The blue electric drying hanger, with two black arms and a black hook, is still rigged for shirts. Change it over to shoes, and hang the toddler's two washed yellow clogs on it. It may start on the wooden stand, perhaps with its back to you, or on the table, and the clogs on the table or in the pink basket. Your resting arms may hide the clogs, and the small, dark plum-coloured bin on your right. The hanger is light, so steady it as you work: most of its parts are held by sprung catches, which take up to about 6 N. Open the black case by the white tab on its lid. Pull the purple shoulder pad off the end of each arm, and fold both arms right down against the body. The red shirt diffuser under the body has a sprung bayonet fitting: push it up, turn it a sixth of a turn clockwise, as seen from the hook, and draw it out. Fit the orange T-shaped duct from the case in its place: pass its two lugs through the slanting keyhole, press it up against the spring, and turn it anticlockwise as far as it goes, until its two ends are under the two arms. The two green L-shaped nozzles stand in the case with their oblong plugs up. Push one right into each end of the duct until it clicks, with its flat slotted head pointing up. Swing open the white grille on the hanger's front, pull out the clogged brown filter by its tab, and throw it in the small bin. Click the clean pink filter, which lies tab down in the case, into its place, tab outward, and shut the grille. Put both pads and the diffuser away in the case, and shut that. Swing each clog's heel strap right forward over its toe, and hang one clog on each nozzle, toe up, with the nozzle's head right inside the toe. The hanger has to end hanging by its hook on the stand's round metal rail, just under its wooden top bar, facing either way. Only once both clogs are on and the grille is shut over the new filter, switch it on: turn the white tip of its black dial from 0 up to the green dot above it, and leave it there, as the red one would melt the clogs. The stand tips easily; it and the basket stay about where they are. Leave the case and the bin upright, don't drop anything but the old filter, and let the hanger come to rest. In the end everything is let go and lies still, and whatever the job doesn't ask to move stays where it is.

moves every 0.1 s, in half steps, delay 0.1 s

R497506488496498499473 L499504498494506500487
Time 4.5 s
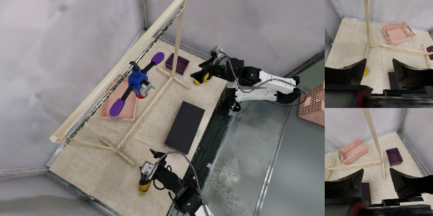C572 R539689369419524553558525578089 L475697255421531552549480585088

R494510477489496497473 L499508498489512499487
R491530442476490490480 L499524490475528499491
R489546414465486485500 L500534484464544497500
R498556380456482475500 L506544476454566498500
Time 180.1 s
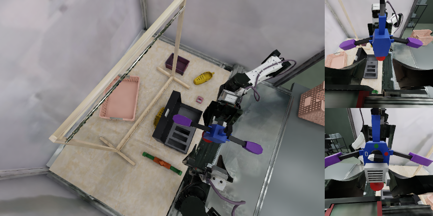C572 R545652278465474410407500536062 L535646262540509591592501460087

R483494505496510501490
R483492505496510501490
R483492507496510501490
R483492507496510501490
R483494507496510501490
R483494507496510501490
R483494505496510501490
R483494505496510501490
R483494507496510501490
R483494505496510501490
R483492507496510501490
R483494507496510501490
R483494507496510501490
R483492505496510501490
R483494505496510501490
R483494507496510501490
R483494507496510501490
R483494507496510501490
R483492505496510501490
R483492505496510501490
R485494504496508501490
R486494504496506501490
R488494503496506501490
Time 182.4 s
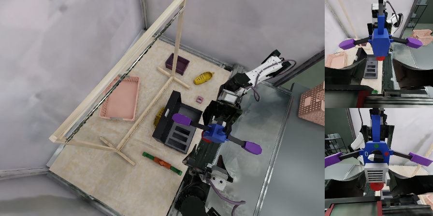C572 R545652278464473411407500538062 L535646262540509591592501460087

R488496503498506501490
R488498503498506499490
R488498503498506499490
R488498503498506499490
R488498503498506499490
R488498503498506499490
R488498503498506499490
R490498503
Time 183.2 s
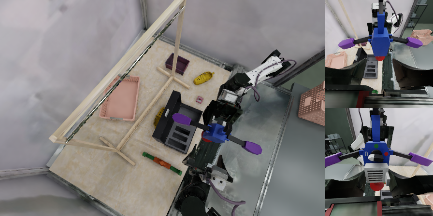C572 R544651278463473411408500539062 L535646262540509591592501460087

R492498502
R494500500
hold
hold
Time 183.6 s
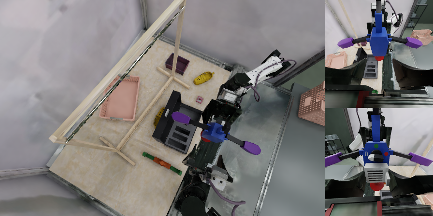C572 R543651278461472412408500540062 L535646262540509591592501460087

hold
hold
hold
hold
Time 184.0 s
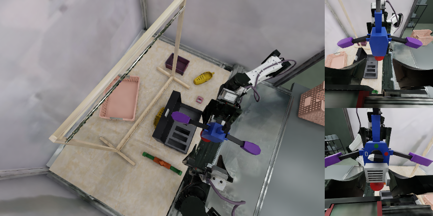C572 R543651278461472412409500541062 L535646262540509591592501460087

hold
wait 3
L501502504
L500504508
L505506519
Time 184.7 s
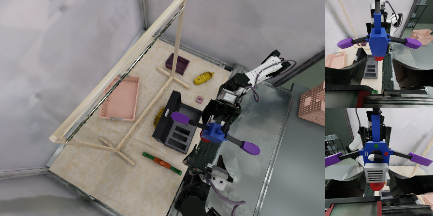C572 R543651278461472412409500541062 L536646262540509591591501459087

L505506532502496499500
L504508545501494498500
L498504552504488499500
L489500553504484499500
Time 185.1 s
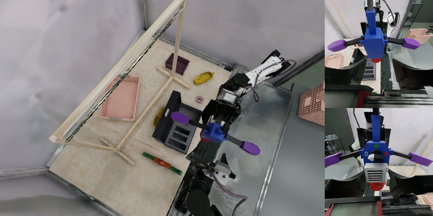C572 R543651278461472412409500541062 L540649265545510589589499455087

L482496542504484499500
L479494539504484499500
L483496538504488499500
L490500538504490499500
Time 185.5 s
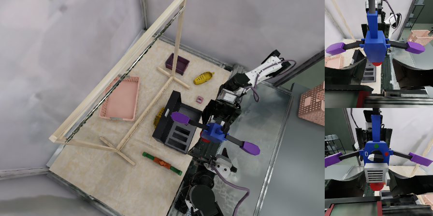C572 R543651278461472412409500541062 L541648269542509590591499458087

L492502533504492499500
L490500532504492499500
L489498528504492499500
L490496525504494501500
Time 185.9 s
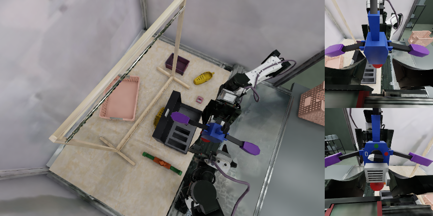C572 R543651278461472412409500541062 L541649272541509591591499459087

L491498521504494499500
L490498517504494499500
L491498513504496499500
L494494508
